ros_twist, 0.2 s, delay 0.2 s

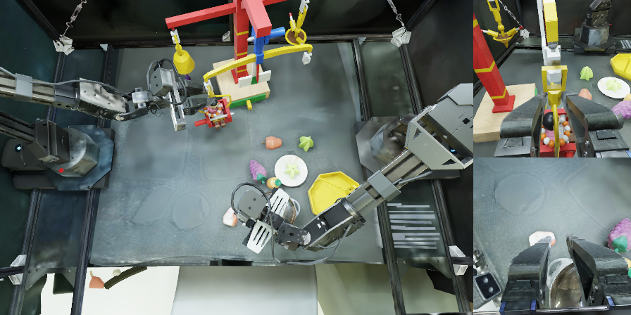R -175 -17 109, 38 60 -71, 84 -54 0, 17. L 104 57 196, 24 -95 -19, -97 -24 -3, 14. Camera -257 -3 828, 29 0 -96, -2 -100 0

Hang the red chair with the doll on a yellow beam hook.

right_twist: {linear: {x: 0.000, y: 0.000, z: 0.000}, angular: {x: 0.00, y: 0.00, z: 0.00}}
right_gripper: {position: 0.017}
left_twist: {linear: {x: -0.003, y: 0.005, z: 0.001}, angular: {x: 0.11, y: 0.04, z: 0.00}}
left_gripper: {position: 0.000}
